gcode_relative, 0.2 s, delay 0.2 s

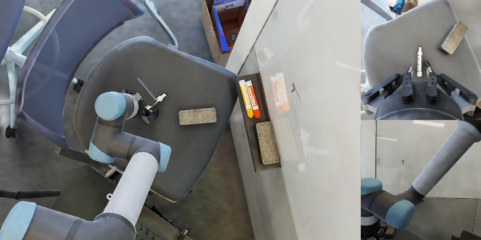R 467 264 33, 27 -10 -96, -24 -97 4, 40. Camera 349 25 1410, 11 8 -99, 60 -80 0

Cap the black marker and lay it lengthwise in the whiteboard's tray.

G91 G1 X-2.2 Y0.5 Z-11.9 A0.1 B0.0 C0.0 S32.4
